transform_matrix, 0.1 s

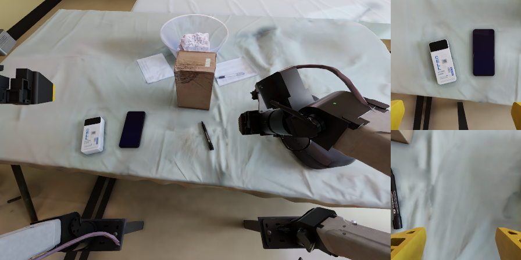R 295 -198 157, 51 2 -86, 8 -100 2, 59. L 275 347 314, 45 -3 -89, -3 -100 2, 93. Camera 45 -10 566, 48 -1 -87, -1 -100 0
right matrix: 0.857 0.077 0.510 0.295 0.078 -0.997 0.020 -0.198 0.510 0.023 -0.860 0.157; gripper: 0.059
left matrix: 0.891 -0.025 0.453 0.275 -0.014 -0.999 -0.029 0.347 0.453 0.020 -0.891 0.314; gripper: 0.093

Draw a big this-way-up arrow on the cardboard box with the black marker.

right matrix: 0.843 0.096 0.529 0.293 0.079 -0.995 0.055 -0.211 0.532 -0.005 -0.847 0.180; gripper: 0.060
left gripper: 0.094
